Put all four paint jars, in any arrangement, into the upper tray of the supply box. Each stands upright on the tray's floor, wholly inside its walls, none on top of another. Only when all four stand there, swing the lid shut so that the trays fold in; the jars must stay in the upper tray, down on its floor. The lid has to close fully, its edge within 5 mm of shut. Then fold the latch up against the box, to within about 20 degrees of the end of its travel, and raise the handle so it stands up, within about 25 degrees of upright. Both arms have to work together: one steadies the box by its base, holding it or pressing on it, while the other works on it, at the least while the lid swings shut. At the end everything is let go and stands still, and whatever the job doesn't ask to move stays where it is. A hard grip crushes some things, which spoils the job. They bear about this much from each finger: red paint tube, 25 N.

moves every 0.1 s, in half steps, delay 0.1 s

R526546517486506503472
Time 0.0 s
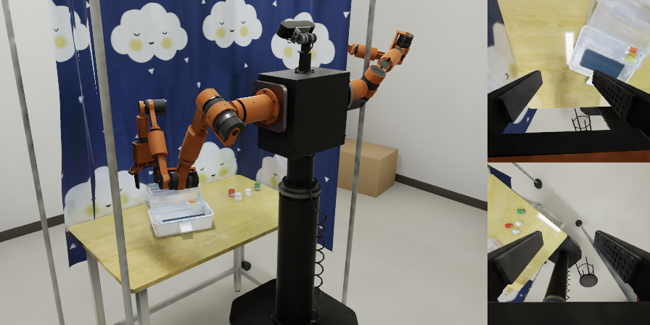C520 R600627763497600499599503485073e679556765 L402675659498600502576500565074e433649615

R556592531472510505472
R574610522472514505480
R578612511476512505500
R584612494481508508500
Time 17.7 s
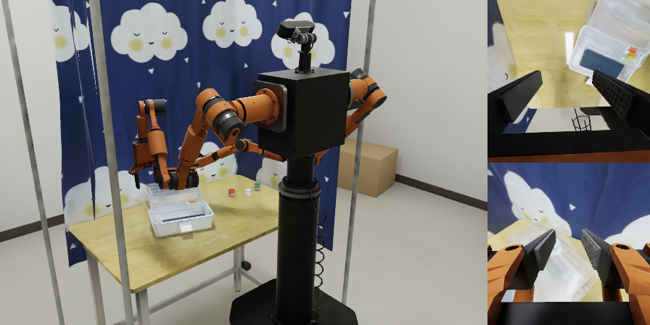C520 R430687739417547531539509592040e572657687 L402675659498600502576500565074e433649615

R762596661488572492500e579518386
R813614649495572483500e580508388
R688572575497540488500e546500438
R680562550500534485500e537496448
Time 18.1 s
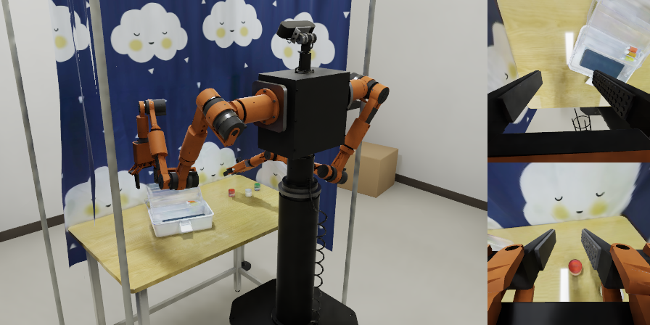C520 R483706770444554563578510562040e587661665 L402675659498600502576500565074e433649615

R736562560502542480500e545492436
R682550534501530482500e534492456
R568518509500510494500e512496482
R511504500
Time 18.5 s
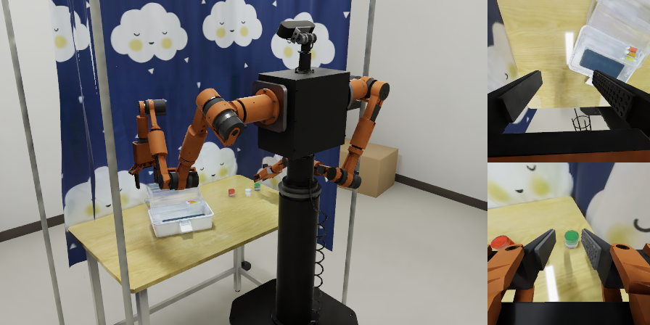C520 R520716779466558574591500542040e594660655 L402675659498600502576500565074e433649615

hold
hold
hold
R493526520500502500514
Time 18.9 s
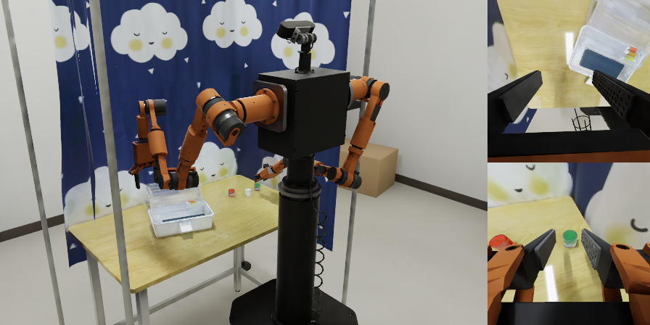C520 R520716779465558574590500543040e594660656 L402675659498600502576500565074e433649615

R488552539500502500514
R487542538502500499510e509526555
R492530529e518526549
R495516519
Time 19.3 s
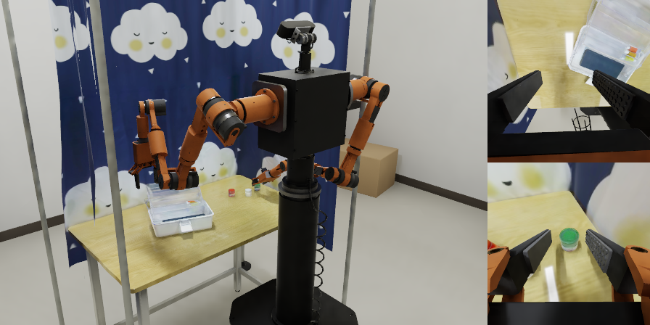C520 R518724785466558574591501541052e594662663 L402675659498600502576500565074e433649615

R497508510
R499504503500500500469e512510514
R501500502500500500469e513510512
R501500502499500498478
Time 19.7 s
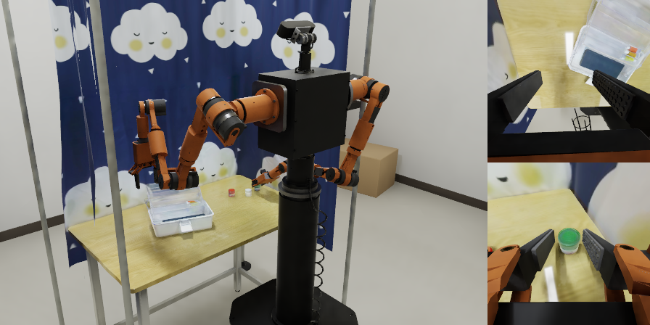C520 R517726787466558574591500541038e595664667 L402675659498600502576500565074e433649615

R500500500500500500490
R501500502500500500490
R500500500500500500490
R500446500
R500396500
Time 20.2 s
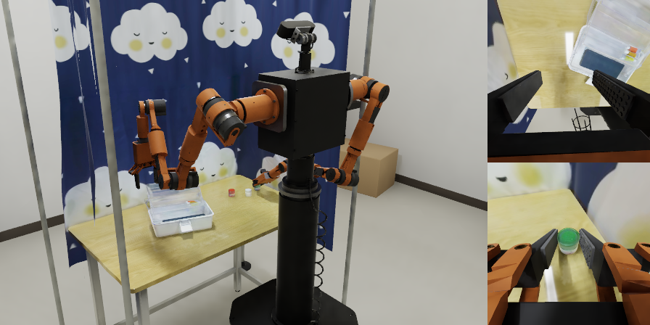C520 R518724787467559574591500541032e595665668 L402675659498600502576500565074e433649615

R485354489e497502503
R475328480e478496509
R485398489
R494478496
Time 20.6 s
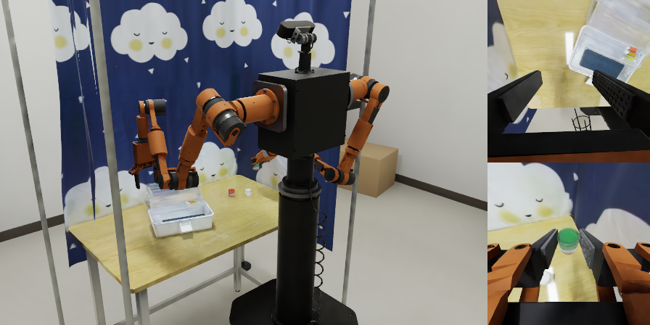C520 R514694786466558574591500542032e593664667 L402675659498600502576500565074e433649615

hold
hold
hold
R478500494500496500490e494500502
R420500472497482503490e482498514
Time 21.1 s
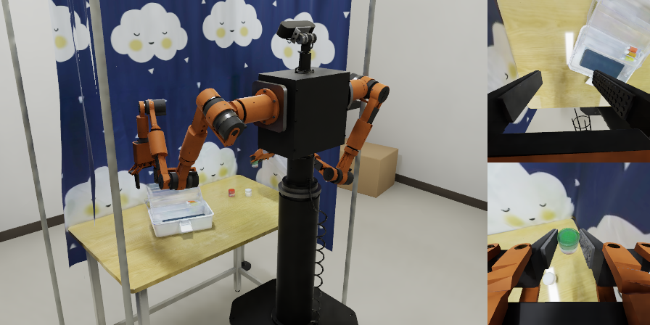C520 R513693785466558574591500542032e591664668 L402675659498600502576500565074e433649615

R351496442496466506490e467496526
R297488410497454508490e452490537
R272480381499444507490e443486545
R274476359500440504490e439480551
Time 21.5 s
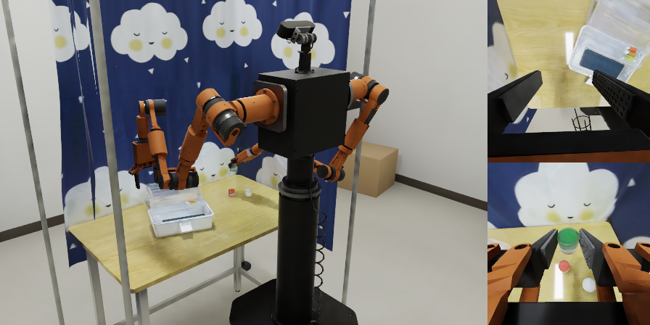C520 R479693769445559559575504566032e584662674 L402675659498600502576500565074e433649615

R293476347501440502490e435476552
R324480349503444501490e439472551
R362486362504452500490e446472543
R399492385506460498490e455474538
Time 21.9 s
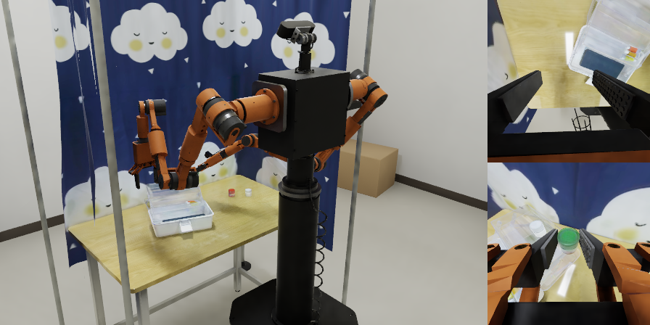C520 R437689737424558530539504592032e572657684 L402675659498600502576500565074e433649615

R433496419505470496490e465478530
R463500457504484498490e479486517
R488498486e493496505
R497496497
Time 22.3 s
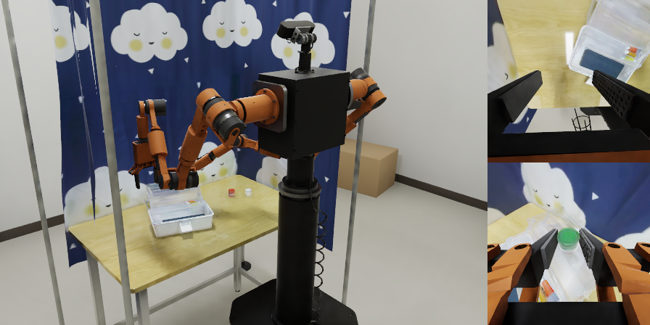C520 R424688722420558518522500598032e565653690 L402675659498600502576500565074e433649615

hold
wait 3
R498536501
R494570500499498498490
R494554502e502504538
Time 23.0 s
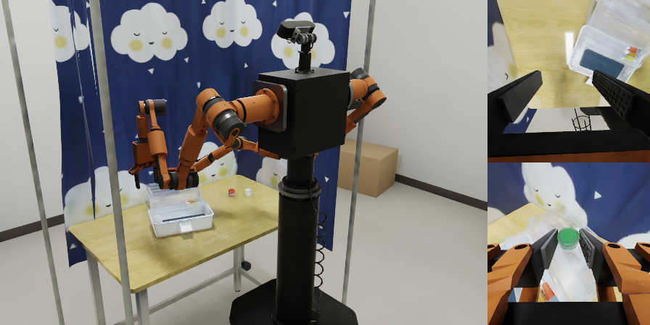C520 R423693721420558517521500598032e565653691 L402675659498600502576500565074e433649615

R497526503e504504537
R497510503502500499514
R498502501500500500509
R500500500500500500507
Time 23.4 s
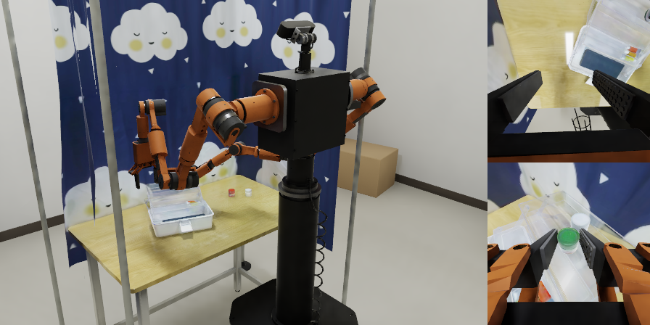C520 R423699722421559517521501598037e566654695 L402675659498600502576500565074e433649615

hold
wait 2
R514456498
R528412495
R517446495e511508511
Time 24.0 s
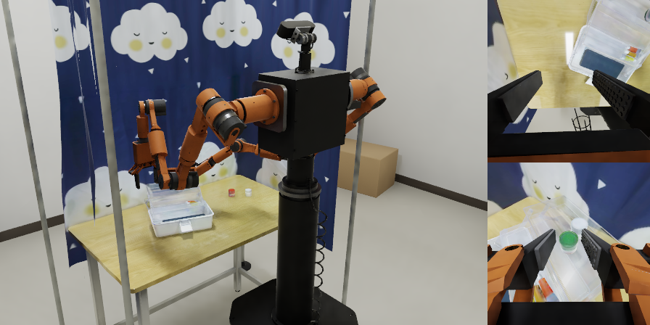C520 R425692721421559517520500598040e567655695 L402675659498600502576500565074e433649615

R502488499e505504517
R502502504
hold
hold
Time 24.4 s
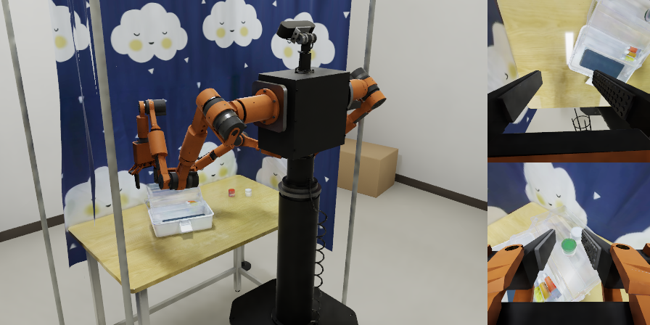C520 R426688721421558517521500598040e568656695 L402675659498600502576500565074e433649615

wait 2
R505502507499504503500e507506491
R519502525495514509500e521514468
R543510554493528516500e539524437
R577528583493542516500e554526411
R619548607496550512500e562520397
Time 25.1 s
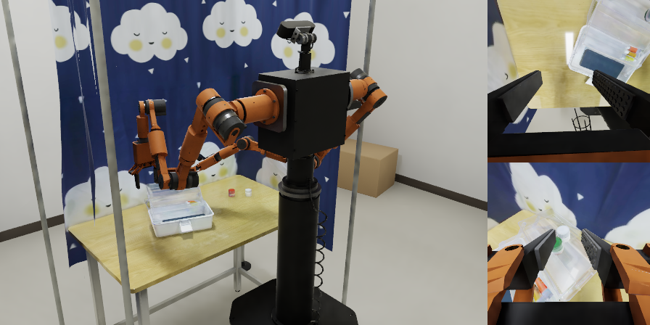C520 R433689731420552528536505593040e574659686 L402675659498600502576500565074e433649615

R660568618502552506500e568512392
R692586610503550497500e567502395
R698588590505544491500e559494407
R670572563506534489500e546490427
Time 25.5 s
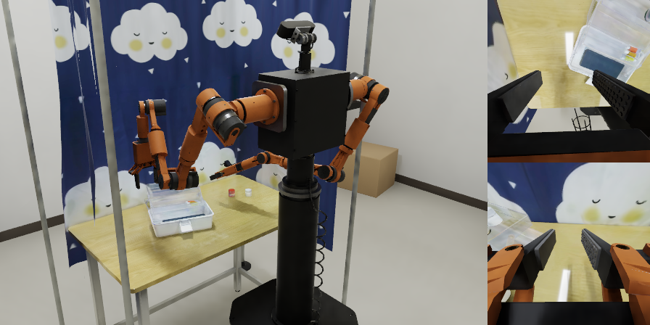C520 R468703755434550557568505573040e587661665 L402675659498600502576500565074e433649615

R608544532505520491500e526492457
R541518509501508497500e511496485
R506504500
hold
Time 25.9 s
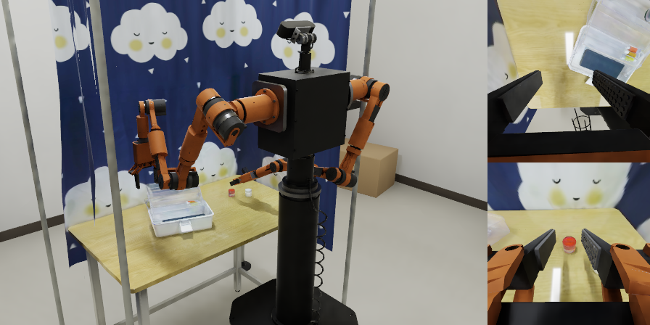C520 R488712761445551566577500564040e593660656 L402675659498600502576500565074e433649615

hold
hold
R489538515502498499514
R478578531501498497514
R480560532499500498510
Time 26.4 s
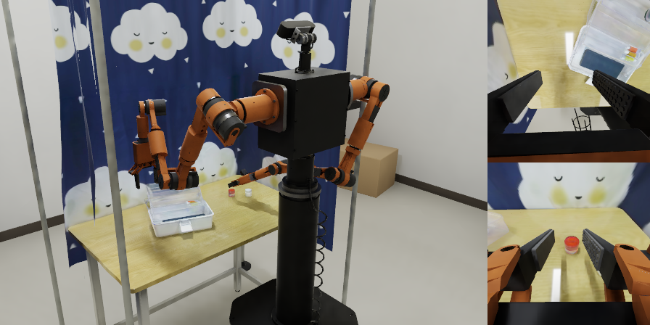C520 R486718763444551566576500564047e592661659 L402675659498600502576500565074e433649615

R484530524e491512542
R489518515e503512533
R496508510
R497502503502500499469
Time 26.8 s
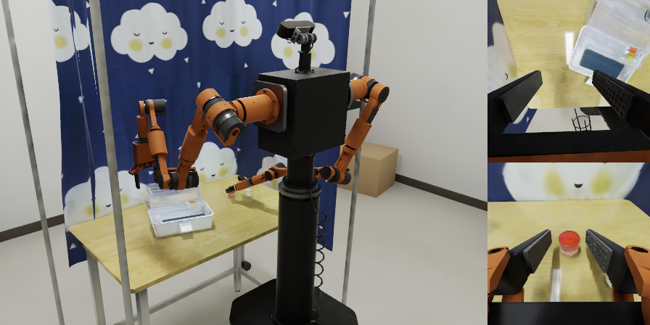C520 R483725767445551566577500564052e589662667 L402675659498600502576500565074e433649615

R498502501500500500469
R500500500500500500478e507504506
R503500501500500500490
R501500502500500500490
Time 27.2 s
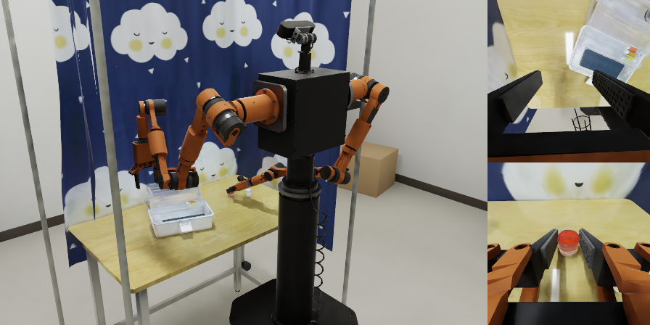C520 R483725767445551566577500564032e589663668 L402675659498600502576500565074e433649615

R500500500500500500490
R500448500
R500394500
R487354488
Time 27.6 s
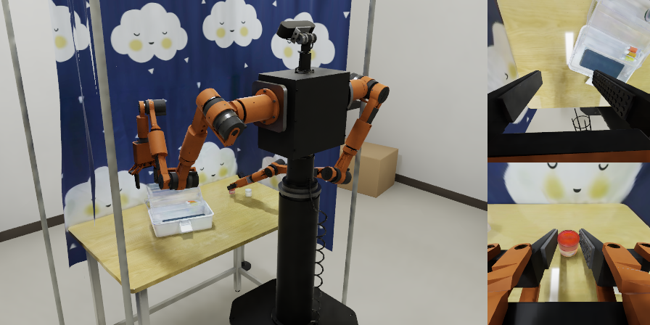C520 R483717768445551566577499564032e590663668 L402675659498600502576500565074e433649615

R474328478e481494497
R482400482e493502509
R496478495
R502504499
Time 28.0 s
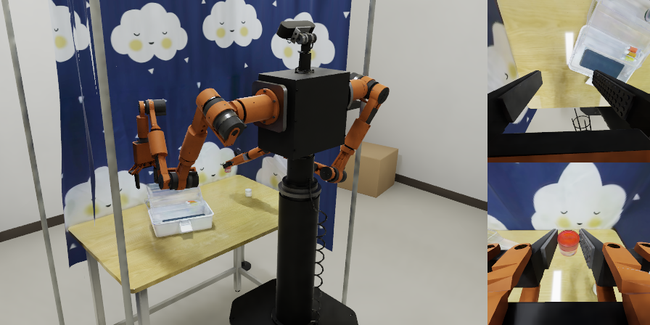C520 R479691765444551566576500565032e588662667 L402675659498600502576500565074e433649615

hold
hold
R471496486499494503490e493500509
R395486448498480505490e468496532
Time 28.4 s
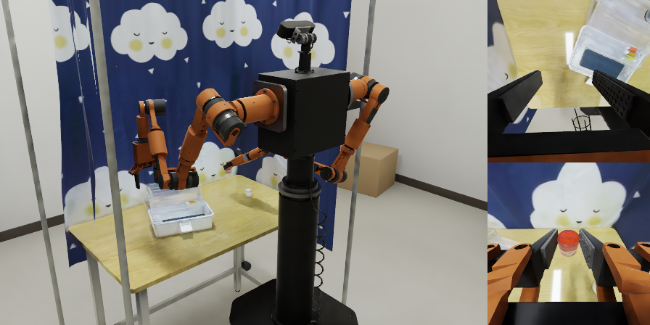C520 R478692764444551565576500565032e587662668 L402675659498600502576500565074e433649615

R323478404499466507490e439488557
R298472381500460504490e423478570
R321478385502460499490e420470574
R369486411505468496490e435468563
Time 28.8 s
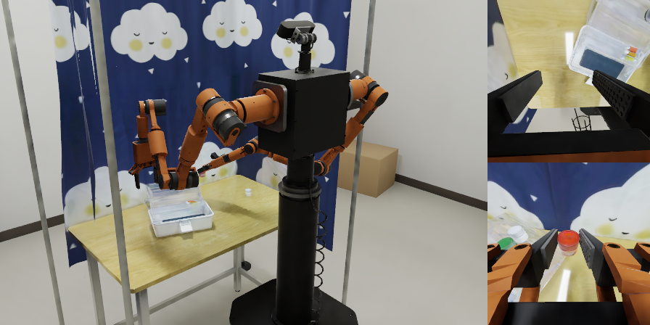C520 R443689744429551549558503582032e577659678 L402675659498600502576500565074e433649615

R426494450503482497490e458478539
R472494483502494499490e483490516
R495496498
hold
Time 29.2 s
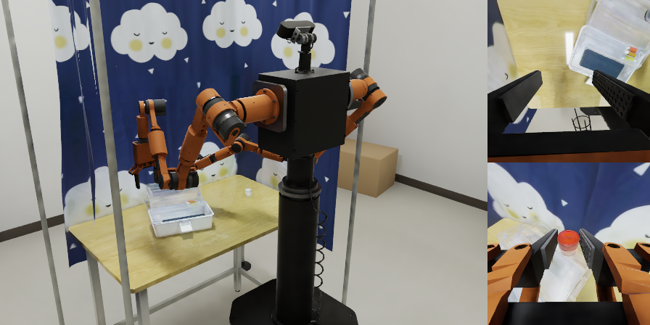C520 R429687734424550541548500588032e568655686 L402675659498600502576500565074e433649615

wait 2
R497536503
R493572505
R495554504e501504534
R497526503e501504539
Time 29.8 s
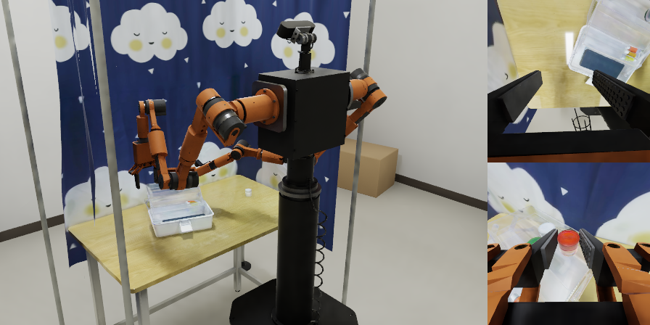C520 R428697734424551541548501588032e568656688 L402675659498600502576500565074e433649615

R496508506502498499514
R498502501502498499509
R500500500500500500507
hold
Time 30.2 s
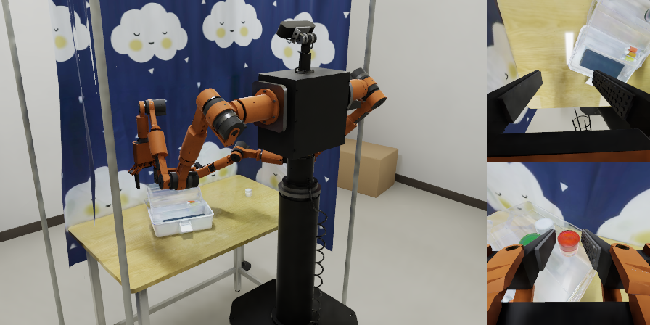C520 R428699735424551540547500588040e569656692 L402675659498600502576500565074e433649615

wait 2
R512456493
R525412488
R518448491
R506490498e503502512
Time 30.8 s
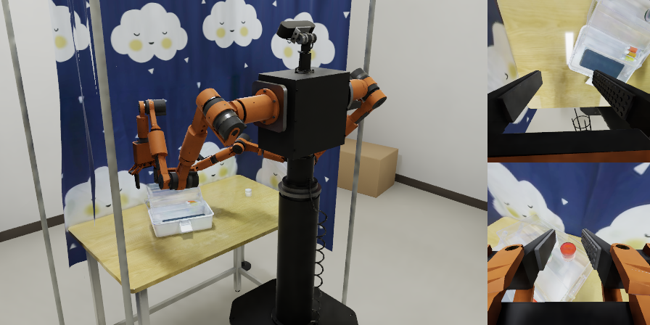C520 R430687734424550541547500588040e570657691 L402675659498600502576500565074e433649615

Re502502514
hold
hold
hold
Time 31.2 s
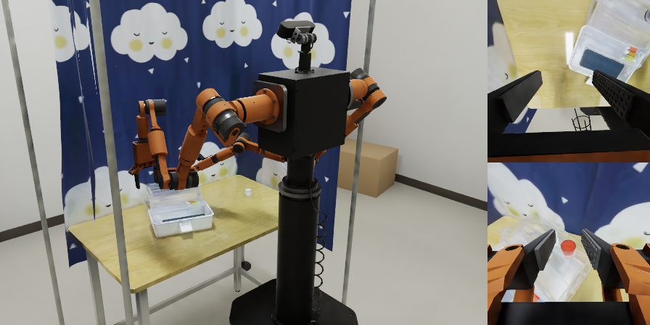C520 R431688733424551540547500588040e571658691 L402675659498600502576500565074e433649615

R507502501498502501500e503502492
R530506509494508502500e519510466
R566516525489518505500e538518435
R611534550484530504500e556520410
R658560574484538498500e566514396
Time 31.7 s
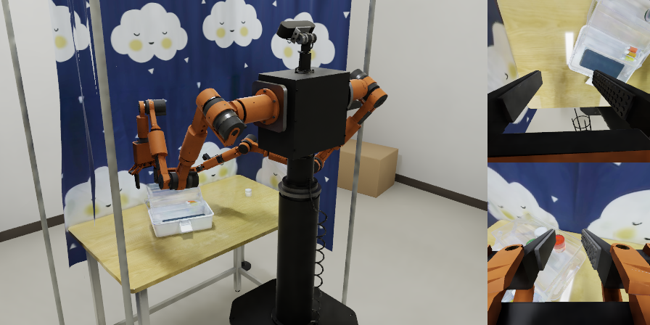C520 R441689738427551545556506583040e577660682 L402675659498600502576500565074e433649615

R700586587487544490500e570506392
R732600587490546485500e569496394
R738598571494542479500e564488407
R706582546495532478500e549486428
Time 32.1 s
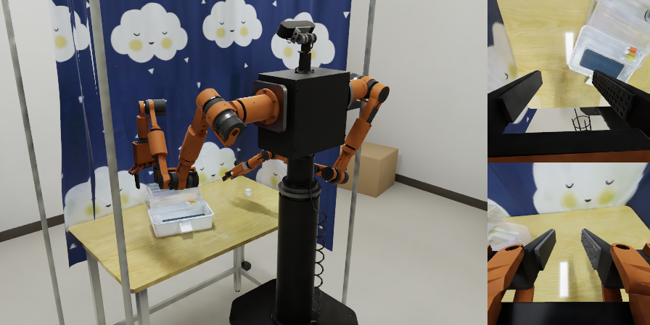C520 R486707757449560561580506560040e590661661 L402675659498600502576500565074e433649615

R630550523498518486500e530490457
R550520506500508494500e512496482
R507504497
hold
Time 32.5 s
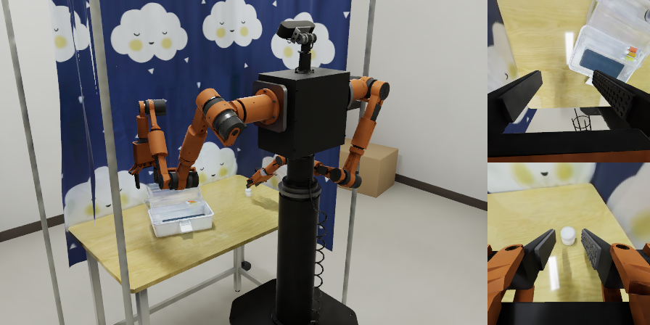C520 R509716761463565566587499549040e596659652 L402675659498600502576500565074e433649615

hold
hold
R490524517499500503514
R481548534499498503514
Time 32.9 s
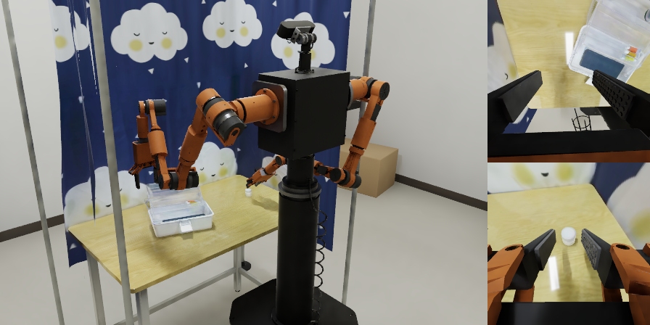C520 R508717761462565566587500550042e596660654 L402675659498600502576500565074e433649615

R483540533500498500510e513532564
R487528527e518530560
R492518518
R497510510
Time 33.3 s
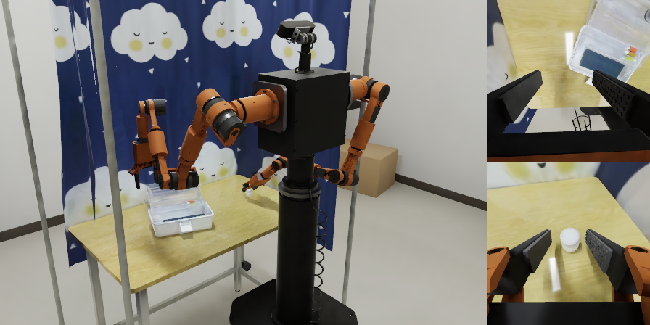C520 R505725767462565565587501550052e598665664 L402675659498600502576500565074e433649615

R497502503500500500469e513512521
R499500503500500500469e514510518
R503500503502500499478
R500500500500500500490
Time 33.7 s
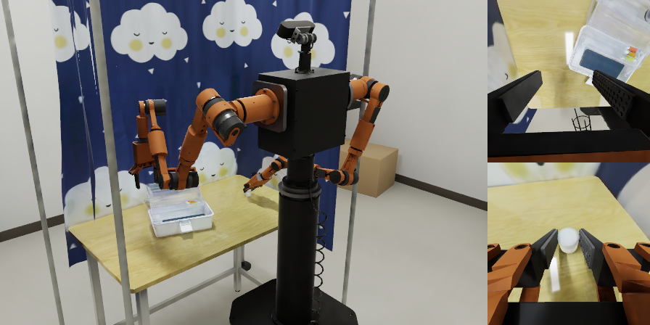C520 R505725768462565566587500550032e599666667 L402675659498600502576500565074e433649615

R500500500500500500490
R500500500500500500490
R500454500
R500406500
R487368490e489502511
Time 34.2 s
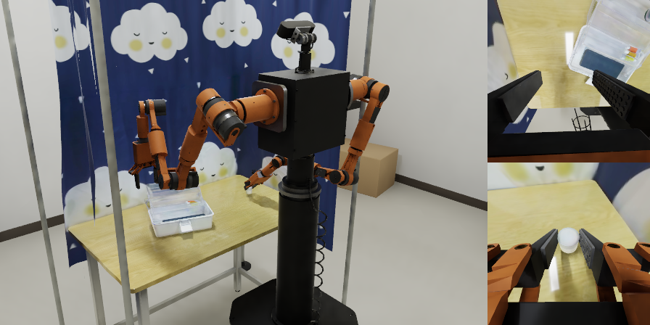C520 R506719769462565566587500550032e598666667 L402675659498600502576500565074e433649615

R478348479e473498519
R484410487
R494480496
hold
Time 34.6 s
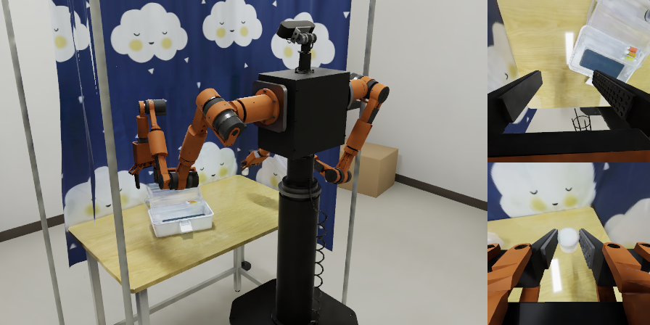C520 R501695766461565566586501550032e594665668 L402675659498600502576500565074e433649615

hold
hold
R475500493501494502490e493498505
R410496465499480503490e472496520
R341490428494462502490e444490538
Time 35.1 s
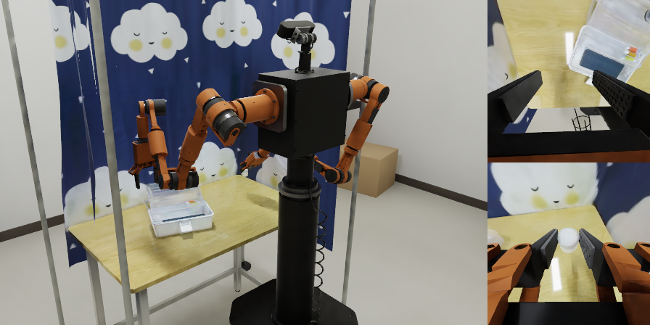C520 R497697764459565564584501554032e592665670 L402675659498600502576500565074e433649615

R298478401497448503490e428482551
R289470381500442504490e420474554
R308466373503442501490e420468554
R345466384504448500490e427464549
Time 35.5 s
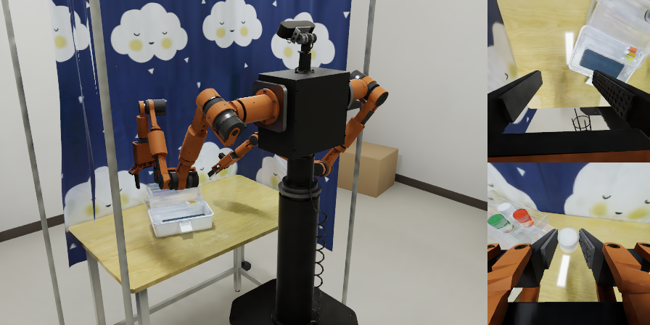C520 R456693741437566542557503582032e578661680 L402675659498600502576500565074e433649615

R390472409504460498490e444468538
R437484446502478499490e464478523
R477492481503492501490e489492509
R497496497
